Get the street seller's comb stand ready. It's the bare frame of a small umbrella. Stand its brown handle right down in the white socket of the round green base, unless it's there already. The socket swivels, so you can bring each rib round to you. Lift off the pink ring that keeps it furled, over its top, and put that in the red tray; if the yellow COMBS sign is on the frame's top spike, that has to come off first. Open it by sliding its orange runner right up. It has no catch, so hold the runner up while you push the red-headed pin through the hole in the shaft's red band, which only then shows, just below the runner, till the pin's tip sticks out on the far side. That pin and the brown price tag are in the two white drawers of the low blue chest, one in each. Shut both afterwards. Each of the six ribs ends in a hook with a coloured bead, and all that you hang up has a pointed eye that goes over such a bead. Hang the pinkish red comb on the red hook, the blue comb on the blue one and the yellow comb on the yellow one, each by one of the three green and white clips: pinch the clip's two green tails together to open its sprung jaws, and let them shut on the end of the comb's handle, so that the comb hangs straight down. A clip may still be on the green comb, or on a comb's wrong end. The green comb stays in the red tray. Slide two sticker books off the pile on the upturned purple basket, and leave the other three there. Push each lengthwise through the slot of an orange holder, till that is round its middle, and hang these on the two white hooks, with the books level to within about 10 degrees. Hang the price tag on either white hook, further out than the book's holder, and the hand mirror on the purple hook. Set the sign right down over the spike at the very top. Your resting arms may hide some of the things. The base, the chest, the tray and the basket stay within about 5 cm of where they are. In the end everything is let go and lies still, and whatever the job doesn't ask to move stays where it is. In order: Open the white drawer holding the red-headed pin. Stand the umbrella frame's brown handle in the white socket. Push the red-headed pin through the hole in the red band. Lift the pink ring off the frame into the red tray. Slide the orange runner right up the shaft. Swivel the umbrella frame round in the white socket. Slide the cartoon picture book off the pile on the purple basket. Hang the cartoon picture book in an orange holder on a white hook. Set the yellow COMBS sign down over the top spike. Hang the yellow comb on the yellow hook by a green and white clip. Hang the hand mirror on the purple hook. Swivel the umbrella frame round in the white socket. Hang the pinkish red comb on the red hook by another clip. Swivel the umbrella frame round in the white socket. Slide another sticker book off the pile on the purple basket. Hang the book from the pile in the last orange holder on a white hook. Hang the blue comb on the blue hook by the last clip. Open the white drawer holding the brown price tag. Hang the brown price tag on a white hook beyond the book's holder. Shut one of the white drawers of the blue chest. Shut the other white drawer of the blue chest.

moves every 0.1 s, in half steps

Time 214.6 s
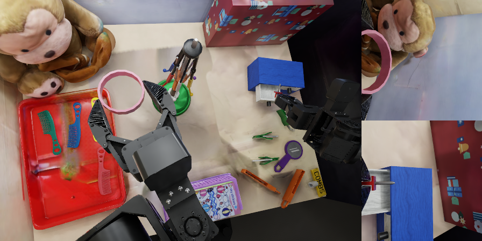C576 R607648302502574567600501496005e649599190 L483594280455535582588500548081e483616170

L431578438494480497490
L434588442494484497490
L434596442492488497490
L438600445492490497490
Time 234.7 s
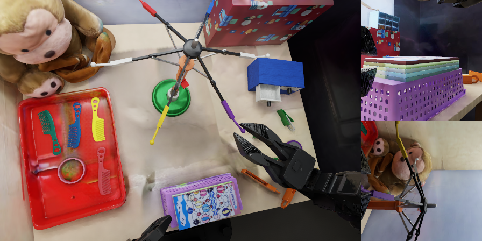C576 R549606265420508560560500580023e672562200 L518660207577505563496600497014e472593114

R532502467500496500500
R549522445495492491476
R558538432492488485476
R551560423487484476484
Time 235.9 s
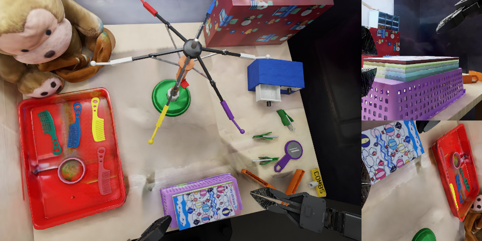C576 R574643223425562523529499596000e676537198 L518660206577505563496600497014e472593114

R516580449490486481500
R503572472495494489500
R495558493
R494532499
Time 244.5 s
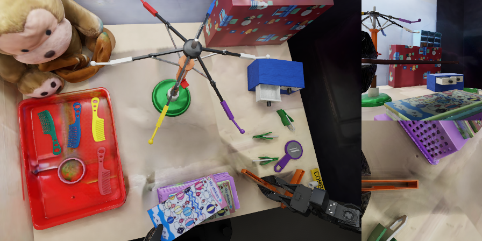C576 R603680228448579532552501585016e676552196 L510642207553501585500600500006e468574101

R502500504502500500481
R500500504500500500487
R500502502500500500487
R500500502500500500487
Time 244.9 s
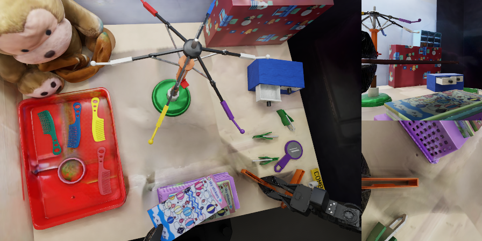C576 R603680228448579532553500585014e676551196 L510642207553501585500600500006e468574101

R500486502
R500470500
R500446502
R498432500
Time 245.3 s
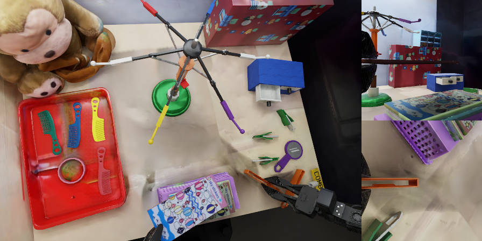C576 R603673228448579532553500585014e676545197 L510642207553501585500600500006e468574101

R498438502
R496454502
R498476500
R498490500
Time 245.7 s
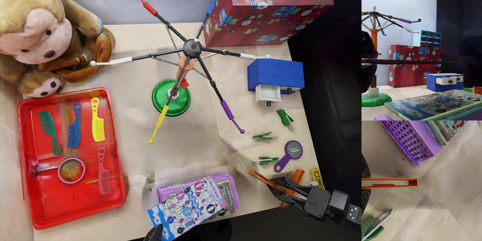C576 R603665228448579532552500585014e676537198 L510642207553501585500600500006e468574101

hold
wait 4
R486492502488502513490
R471484505475506523490
R456474513462510536490
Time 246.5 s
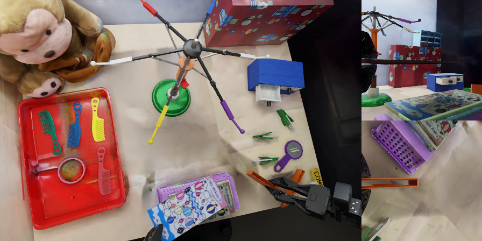C576 R598663227439576522554519582014e676538198 L510642207553501585500600500006e468574101

R438464515450512549490
R433460520446514552490
R433462520444514550490
R431460520446516552490
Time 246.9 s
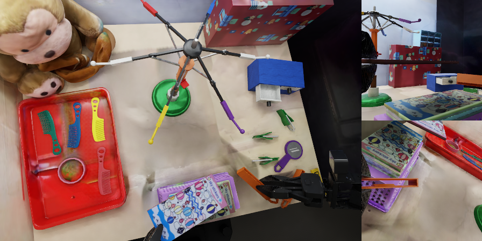C576 R584654229415553502544569558014e676547199 L510642207553501585500600500006e468574101

R431460522446516552490
R433464518444514552490
R433460522446516552490
R436464517450514549490
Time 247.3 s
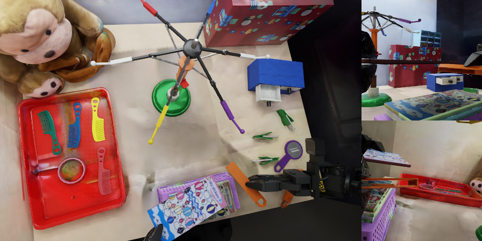C576 R570646231402517497516597519014e672564200 L510642207553501585500600500006e468574101

R437470509453512543490
R442482493471508527490
R448492478486504515490
R470498480493502505490e492522485
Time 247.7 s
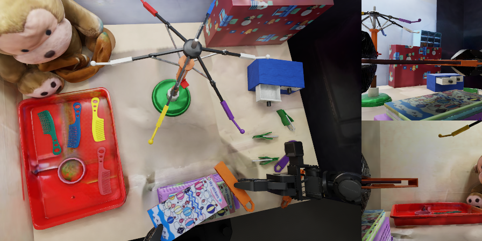C576 R560642230400500501500600500014e667575200 L510642207553501585500600500006e468574101

R487500488e497512488
hold
hold
hold
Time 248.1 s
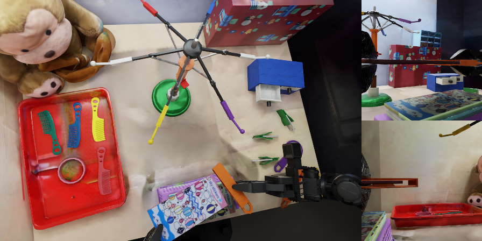C576 R559642229400500501500600500014e667576199 L510642207553501585500600500006e468574101

hold
hold
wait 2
R496500498500498502490
R493500495
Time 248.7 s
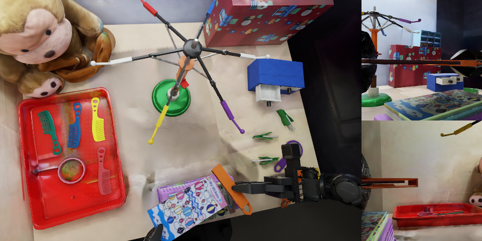C576 R558642228400499500499600499014e667577198 L510642207553501585500600500006e468574101

R491498495
R491498495
R489498491
R491500491
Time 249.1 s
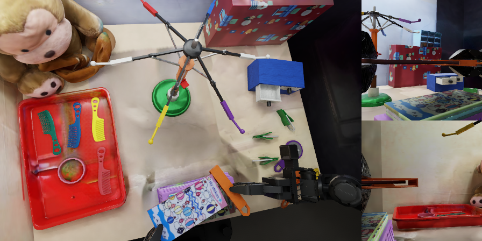C576 R557642227400499500499600500014e666577198 L510642207553501585500600500006e468574101

R495500489500502502490
R499500488
R502498484500504502490
R503498488500506500490
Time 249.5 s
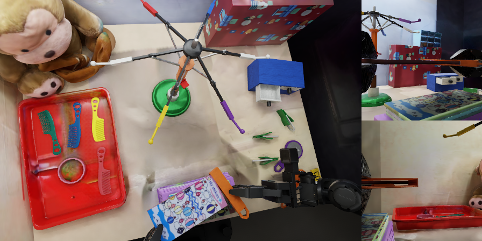C576 R556642226400498503498600500014e667577197 L510642207553501585500600499006e468574101

R497500488498508500490
R493500487498510500490
R492500485498510500490
R492500485498510500490
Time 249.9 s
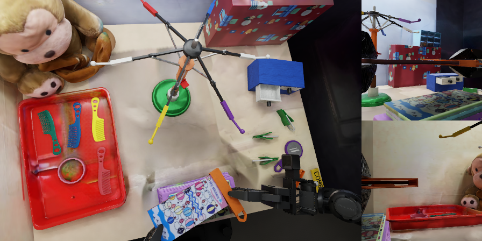C576 R555642225401498510498600501014e668576194 L510642207553501585500600499006e468574101

R492500485498510500490
R495500487498506502490
R493500489498504502490
R489500491
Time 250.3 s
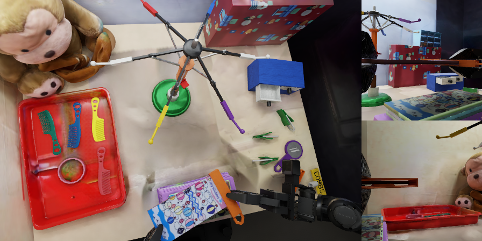C576 R554642224401498515498600500014e668577192 L510642207553501585500600499006e468574101

R487500490498504500490
R487498492498506500490
R487498490498506500490
R489498491
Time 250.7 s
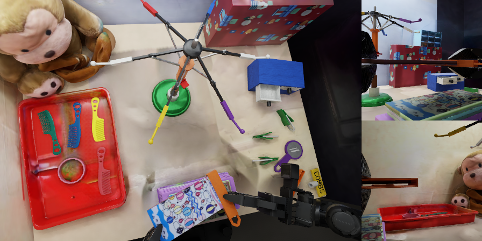C576 R552643223402499519499600500014e668577191 L510642207553501585499600500006e468574101

R493498493
R496498496
R498498496
R498498496
R498498496
hold
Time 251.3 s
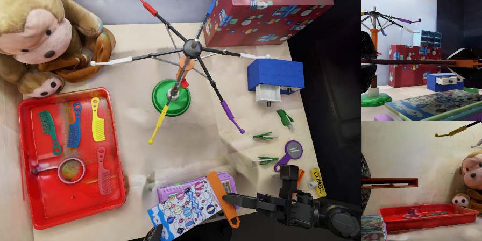C576 R551642222402499519499600500014e668577191 L510642207553501585500600499006e469574101

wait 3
L513502506
L525502513500498500496
L536500520
L540500523
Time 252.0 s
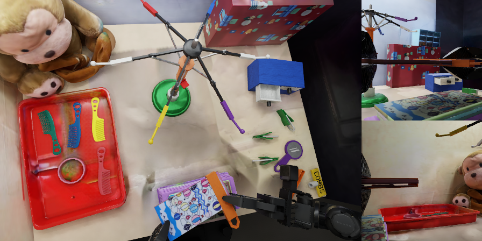C576 R551642222402499519499600500014e668577191 L516642210553501585500600499006e471576101

L543500525
L545500525
L545500525e505518509
L543500525e501518510
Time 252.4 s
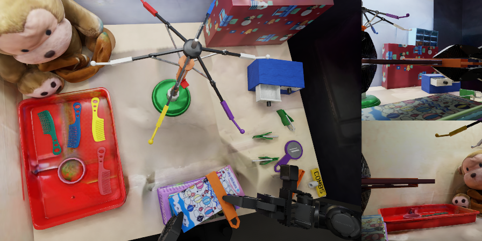C576 R551642222402499519499600500014e668577191 L525642215552501585500600499006e475580102

L546500523
L546500523
R500500500500500500523 L526500515
R500500500500500500523 L509500505e494504503
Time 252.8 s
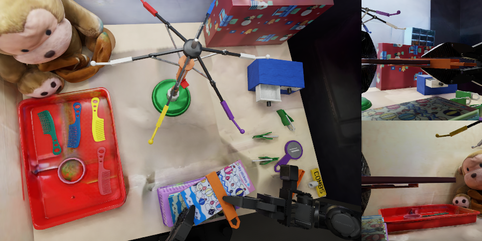C576 R551642222402498519498600500021e668577191 L531642218552501585500600500006e477583104

R500502502500500500519 Le488500503
R500502502500502500508
hold
hold
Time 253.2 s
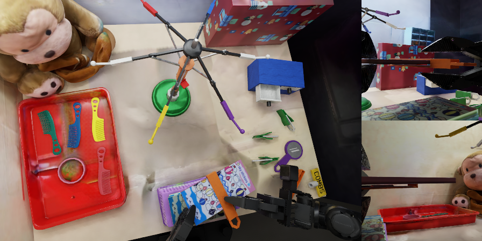C576 R551642222402498519498600500034e668577190 L532642218553501585500600500006e476583104

hold
hold
R522502482
R546502467
R558506454
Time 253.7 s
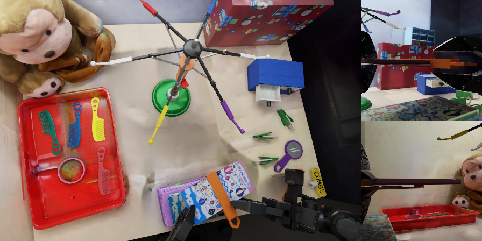C576 R557642218402498520498600500035e669574190 L532642218552501585500600499006e476583104

R556504454
R533504472 Le485500504
R513504489 Le485500504
hold
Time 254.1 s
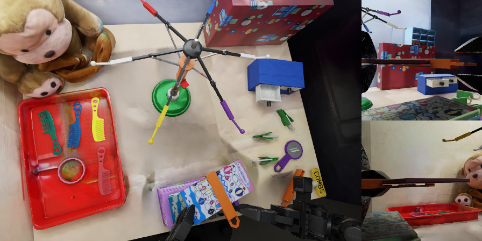C576 R562642214402498519498600499035e671571189 L531642218552501585500600500006e474583104

hold
hold
hold
R526506501503498490519 L476504497493492489496
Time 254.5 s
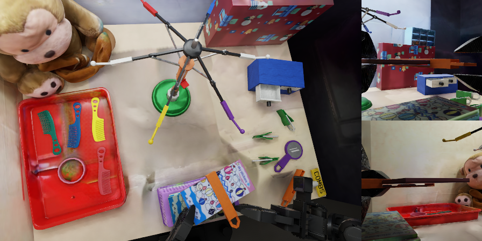C576 R563643214402499519499600500037e672569190 L531642218551500586502600499006e474582104

R548514502504498482519 L453508492489484477496
R584524502504496468514 L419516487480476463496
R605528498503496460505 L397520484473470455496
R619530500505494454500 L391516500473470455496
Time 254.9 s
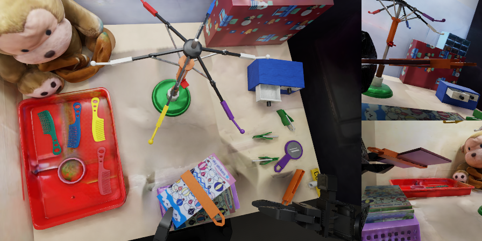C576 R581648215404522517523597504052e675554194 L514644217535501594532594487006e473580103

R617528495503494456500 L398512514475470457496e472488501
R619530498503494456500 L405504535479472459496e473496505
R619530498503496456500 L414500546478476461496
R617530497505496456500 L416490565482476464496
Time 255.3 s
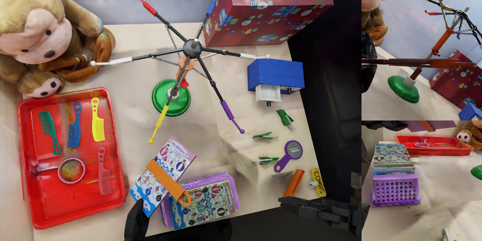C576 R605654215415550515552585508052e676537200 L495646224517511598562576481006e469579103

R617530495505494456500 L415484575484476464496
R617530495503494456500 L418482581484476464496
R619530498503496456500e485454528 L420480583484476466496
R621530498505496456500e485464524 L425474588484474464496
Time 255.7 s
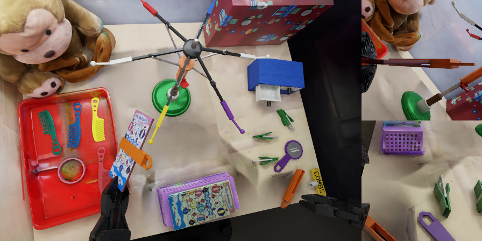C576 R629660215434574515575565513052e673527205 L479645240503523597583554485006e470583106

R622530494503496456500 L429470590484474464496
R621528496503496456500 L437462593484474462496
R621528498505494454500 L440456598484474462496
R621528498505494456500 L450446605484474462496e499580582
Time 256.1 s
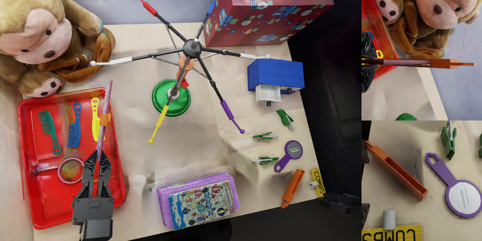C576 R654666215460590517591537518052e672523207 L466642257493540592597525496006e474594115

R621528496503496456500 L453440609486474462496e492594618
R599522497504496464500 L463436608488476464496
R570514500503498474500 L466436605488474466496
R534508498501500488500 L498446572496484479496
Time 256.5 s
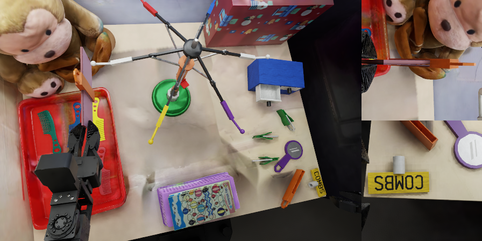C576 R672670216481596518597515521052e672523208 L461635275490553584599501511006e476611140

R508504497 L525456543505494493496e507520559
L529488511e494504515
L511496505
hold
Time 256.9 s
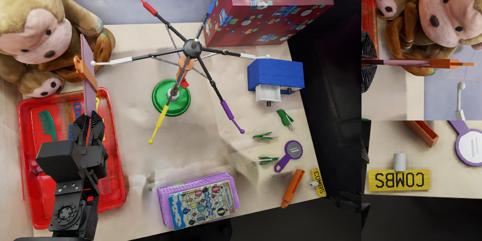C576 R672670215482597519597514521052e672523207 L464631278490552585599499513006e477613147

hold
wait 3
R494520503498500500500 L512500501
R487538507498498502500 L524500501
R482544514 L532498502
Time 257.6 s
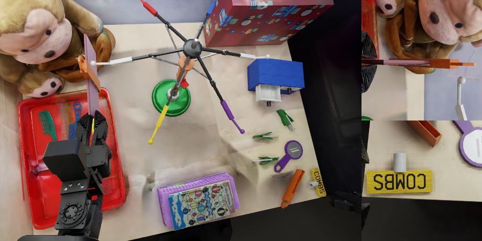C576 R671675215481597517596515521052e673527206 L467632278490552585599499513006e478613147

R486542515500500502500 L534498504500502502496e488498499
R489534511 L536500504e482498500
R493526511 L534500506
R497514506500500500460 L534508504
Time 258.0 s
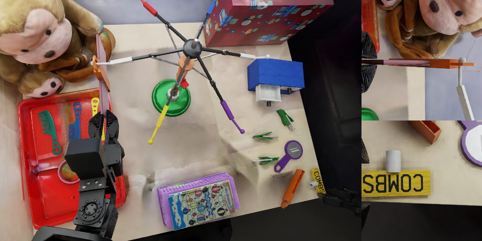C576 R669681217480597517596516521049e674533204 L473632279490552585599501512006e476613147

R500504504500500500460 L532510506
R502500502500500500460 L532516504e491496495
R500500502500500500466 L532516502e485496494
R500500502500500500466 L518512500500500500518
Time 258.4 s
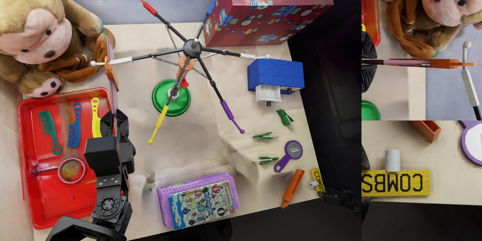C576 R669682217480597517596516521035e675533204 L479634280490552585599500512006e476613147

R500500502500500500466 L508506499500500498518
L500504498500500500515
L500504498498500500506
L500504498
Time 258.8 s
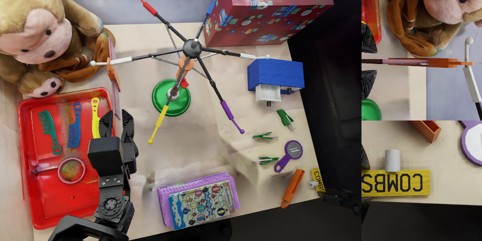C576 R669682217480597517596516521035e675533204 L479634280490552585599500512022e476613147

hold
hold
hold
R500472502
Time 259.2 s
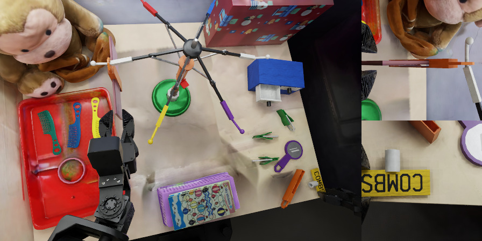C576 R669681217480597517596516521035e674532204 L479634280490552585599500512022e475613147

R500446502
R502432500 Le478494497
R498432498 Le472494497
R498458500
